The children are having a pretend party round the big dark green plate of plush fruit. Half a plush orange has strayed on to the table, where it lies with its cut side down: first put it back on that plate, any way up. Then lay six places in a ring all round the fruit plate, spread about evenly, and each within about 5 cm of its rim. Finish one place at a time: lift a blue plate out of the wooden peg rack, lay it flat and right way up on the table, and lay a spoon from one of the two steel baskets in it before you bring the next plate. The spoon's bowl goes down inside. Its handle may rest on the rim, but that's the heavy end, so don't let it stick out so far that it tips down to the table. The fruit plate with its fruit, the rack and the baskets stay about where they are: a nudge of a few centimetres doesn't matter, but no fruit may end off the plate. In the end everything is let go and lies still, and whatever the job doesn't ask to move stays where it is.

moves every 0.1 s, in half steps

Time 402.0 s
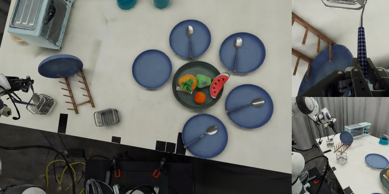C579 R329686300508593536410491543015e401598188

R496384521494496501490
R516392517491498504490
R542404516490498507490
R570446515488500508490
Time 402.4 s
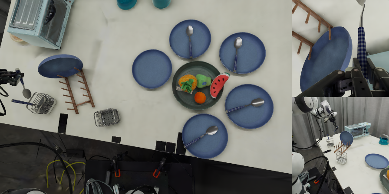C579 R333669304507593536411489544015e405595188

R586480512486500508490
R593510502486500508490
R571520492488498508490
R568522489489496509490
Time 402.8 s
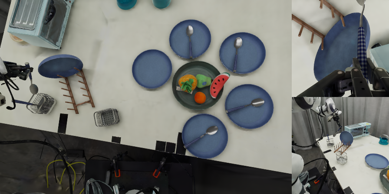C579 R347668307506594533413489548015e411590188

R569518487490496511490
R578518489490498513490
R565512488492498512490
R568512491492498512490
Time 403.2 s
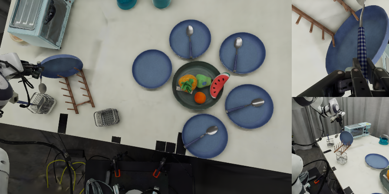C579 R358670308503595531414487550015e416587187

R570512490492498512490
R580516493491498515490
R565512493492498512490
R567514494493498514490
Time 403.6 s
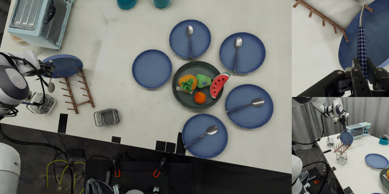C579 R370672309500596528416485553015e421584186

R568514496495498513490
R575516497493498514490
R560512497494498511490
R563514498495500513490
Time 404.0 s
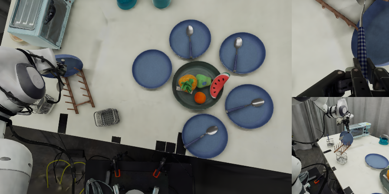C579 R382675311497597526418483555015e426582186

R565514499495500513490
R575518501494500516490
R559514500495498513490
R563514503495500513490
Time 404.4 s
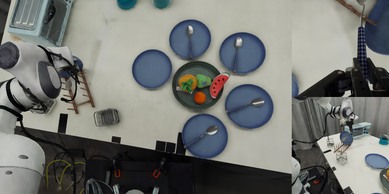C579 R393678312494597523421481558015e430582186

R563516505496500515490
R570518506496500515490
R557514505498500514490
R561516508498500514490
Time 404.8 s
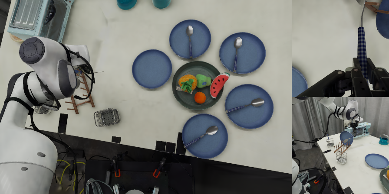C579 R405681313490597521424479561015e433581187

R561518510498500514490
R571522512497502517490
R556520512498500514490
R559524515498502514490
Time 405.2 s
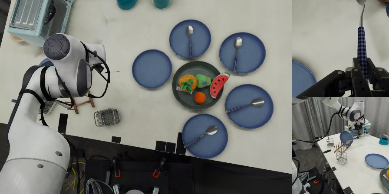C579 R416683314485597520427476564015e437582189

R560528517495502513490
R568532520494502516490
R555528519495500513490
R560526521495500513490
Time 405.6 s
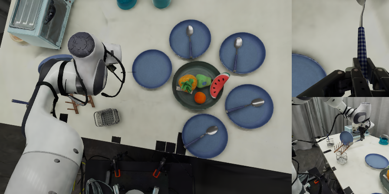C579 R427687315482597519430474567015e440583191

R562524525496500515490
R568524529494502516490
R554520528496500515490
R558522531496500515490
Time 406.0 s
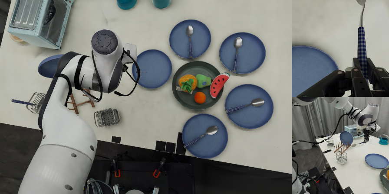C579 R438690316478596517434472570015e444584194

R561522534496500515490
R570524534495500518490
R557520534496500515490
R559522535496500515490
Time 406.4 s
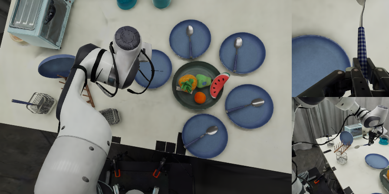C579 R449693317474595515438472573015e448587197

R562522536496500515490
R570524539497500517490
R558520536498500516490
R562520536498500516490
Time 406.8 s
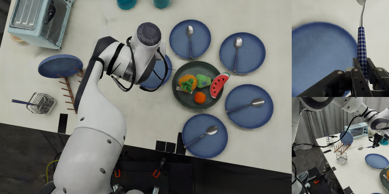C579 R460696319470595513441471575015e452591201

R566522536498500516490
R574522539498500516490
R560518537500500515490
R563522538498500516490
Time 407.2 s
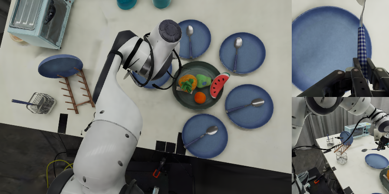C579 R472699320467594512445470578015e458596205

R567524538498500516490
R574526539499502518490
R560522537500500515490
R555538535502500514490
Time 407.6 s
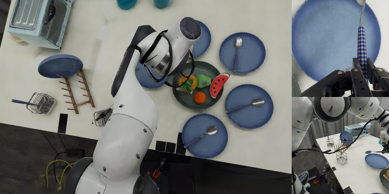C579 R482702322463592511448470580015e464603209

R549554535502498514490
R539556533502498514490
R527564532503498512490
R515560528505496511490
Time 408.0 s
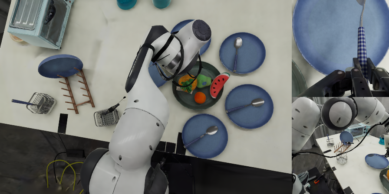C579 R488710323461592510450470581015e468610213

R505554526504496509490
R502542525506496508490
R502534525506496508490
R504528524508496507490
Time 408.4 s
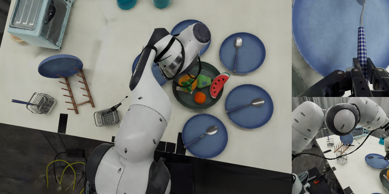C579 R488717323460591508450471581015e469615215

R504524524508498507490
R504524524508498507490
R504524524509498505490
R504524524509498505490
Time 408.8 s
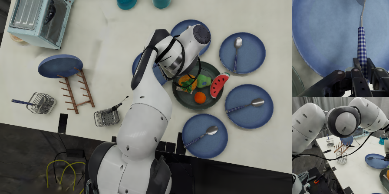C579 R488720323460591508450471581015e469616215

R504522524509498505490
R504516523509498505490
R505512522510498507490
R505508522508498507490
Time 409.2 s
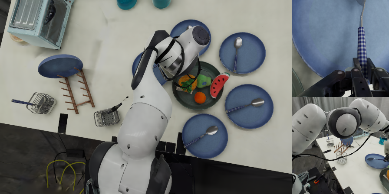C579 R488722324460591508450470581015e470617216

R505506522508498507490
R504504523507498506490
R503504521507498506490
R503504516507498506490
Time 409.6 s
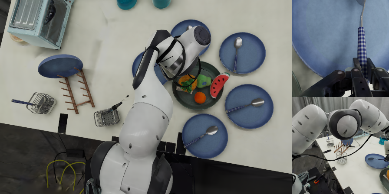C579 R489722325459590510450468580015e470619216

R503504512
R502502505
hold
R496498500
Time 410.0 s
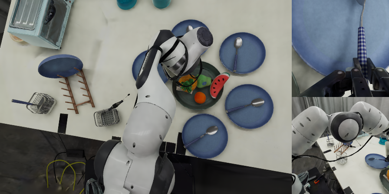C579 R490723327457590512450466580015e472620216

R495496498
R497498497
R498498495
R499500494
R500500496
R500500496
R500500496
hold
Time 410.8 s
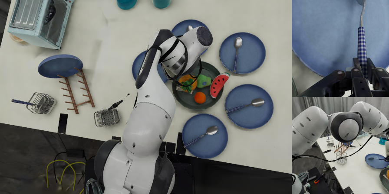C579 R489722327457589512450465579015e471620216

R501500497497500499518
R501500497497500499518
R501498497499502498518
R504498498499502498508
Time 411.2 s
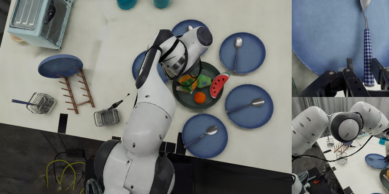C579 R489722326457589511450466579033e471620216

hold
hold
hold
hold
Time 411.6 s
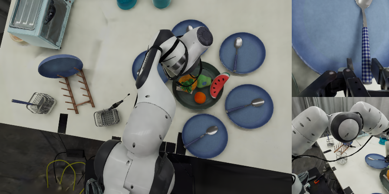C579 R489722326457590511450466580033e471620216

hold
hold
hold
R507470497
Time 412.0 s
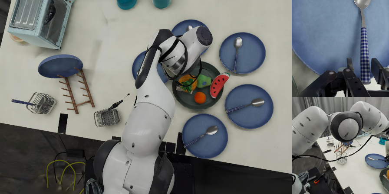C579 R489722327457590511450466580033e471620216

R513442494
R495404489500500500508
R474376481501498502508
R433378473503498503506
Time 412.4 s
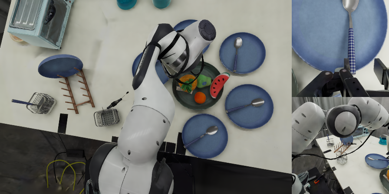C579 R489709328457589514451464580041e470614214

R397390465504496505500
R369408458504496505500
R357418459507498506500
R357422459510500507500
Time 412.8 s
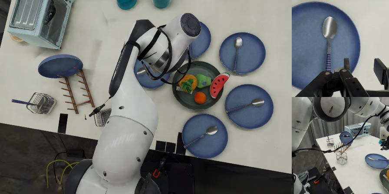C579 R472693326456588515450461577041e463600207

R359422460511500506500
R363422458512500508500
R366420459514500507500
R366420461515500509500
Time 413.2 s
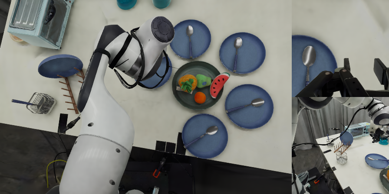C579 R451680322453586520450455575041e455588198

R366422461517500508500
R381434464517500508500
R395444466516500506500
R407452469516500506500
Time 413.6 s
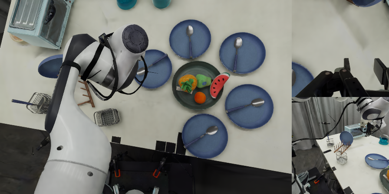C579 R432669319450582526452448570041e450581188

R437468476513502505500
R437468478513500505500
R434466479516500506500
R421460480518498507500
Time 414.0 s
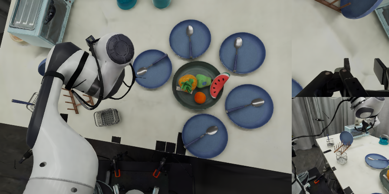C579 R423664317447579531454443568041e448577183

R435468481518496505500
R431470478520496504500
R428470477522496505500
R420468477525494506500
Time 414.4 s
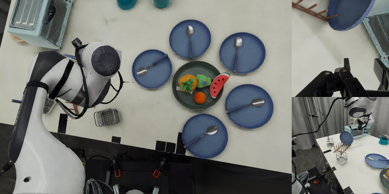C579 R411658315444574537457436563041e446575178

R434476479520494504500
R432484476524494505500
R428492475527496507500
R417498471532496508500
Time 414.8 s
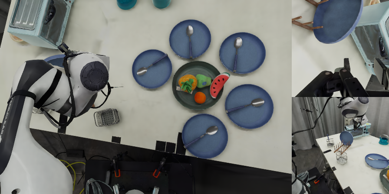C579 R400655312440567544460427555041e444573173

R435502472524496505500
R436512469526496504500
R436518469531496506500
R428528466535496509500
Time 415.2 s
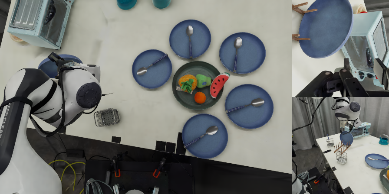C579 R388656308435556551464418545041e441572171

R446526472528496503500
R453534473525496502500
R457536478527498501500
R458538479525498502500
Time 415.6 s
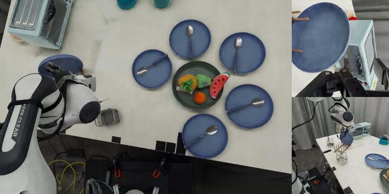C579 R380660304432546557468412534041e440572171

R461542482522498501500
R466538487520496500500
R470534492517496499500
R473528494515496500500
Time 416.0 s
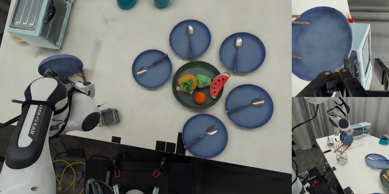C579 R376665301431540560470409527041e439573172

R476526495513496499500
R479524496511496500500
R479522496511496500500
R479522496511496500500
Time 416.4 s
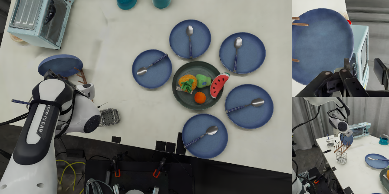C579 R374667300430537561471407523041e439573173

R478522495509498500500
R483520497508498499500
R486516498506498499500
R489512500505498498500
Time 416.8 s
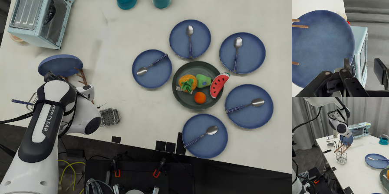C579 R372668300430535562472406521041e439574174

R492510501
R492510501
R492510501
R492510501
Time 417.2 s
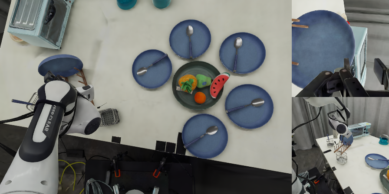C579 R372669300430535562471406520041e439574174

R495508502
R499504503
R502500504
R502496505
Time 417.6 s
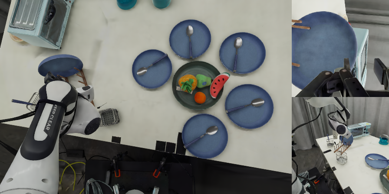C579 R371670299430535562470406519041e438574175

R502496505
R500496504
R500496504
R499498503
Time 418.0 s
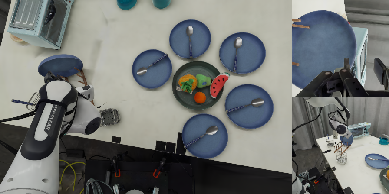C579 R371669300430535562470406519041e439574175

hold
hold
hold
R483508516
R467516530
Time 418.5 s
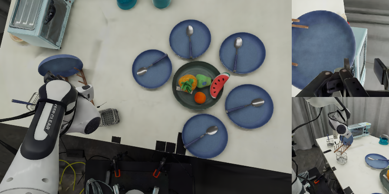C579 R370669300429534562471406518041e438575176

R449526547
R437536559
R438538558
R441538555
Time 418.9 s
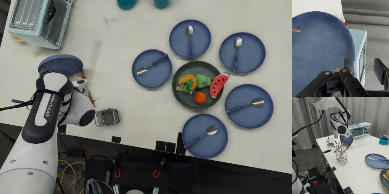C579 R362672307429533562472406518041e436579184

R450534551
R459528545
R464524538
R470520531
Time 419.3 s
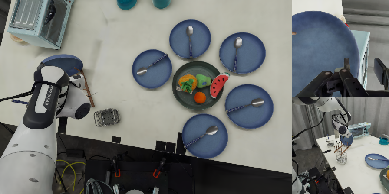C579 R356675313428533562472406518041e434583191

R477516526
R479514521
R482512519
R483512516
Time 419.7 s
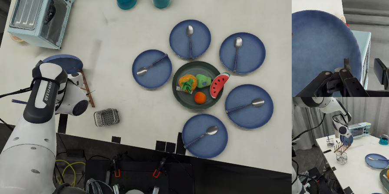C579 R354677315429533562472406518041e433586194

R483512516
R486512513
R489510509498502496480
R494508505498502496480
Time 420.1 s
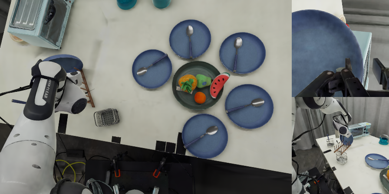C579 R352678317429533562473406519032e432588195

R495506504499502494483
R496504502499502494494
R496504502
R497502499
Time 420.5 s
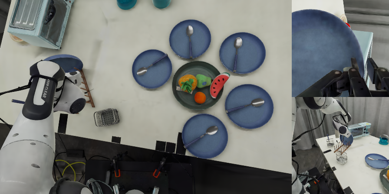C579 R351678317429534562471406519021e432588196

hold
R503502501
R503502503
hold
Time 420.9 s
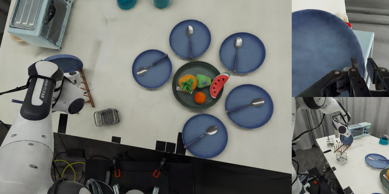C579 R351678317430535562470406519021e431588196

hold
R500500500500500500480
R499500498501500502480
R499500498501500502483
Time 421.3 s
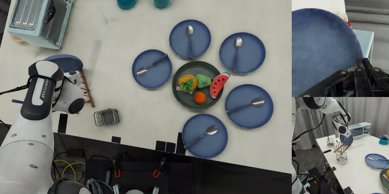C579 R351678318430535563470406519006e431588196

R499502498500500500494
R501504497
R501504497
R501504497
R501504497
R501504497
R501504497
R501504497
R501504497
R501504497
R501504497
R501504497
R501504497
R501504497
R501504497
R501504497
R501504497
R501504497
R501504497
R501504497
R501504497
R503474492503500501496
R505446487506500504496
R505408487506500504496
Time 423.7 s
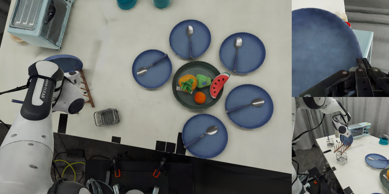C579 R352678317430535563470406519004e431587195

R505370487506500504496
R507332486506500504496
R502352486
R501346478
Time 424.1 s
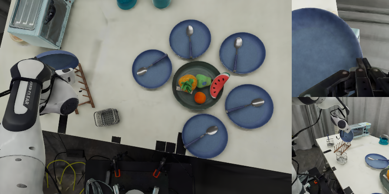C579 R353663317431534564470406517004e432583189

R527366486493496499496
R529396491490496498496
R550398504484496494496
R541420504488498497496
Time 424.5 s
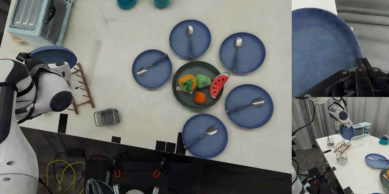C579 R357652317431540560465409521004e434579183

R555436510482496493496
R566448514475494489496
R564456515475494489496
R574460513471492489496
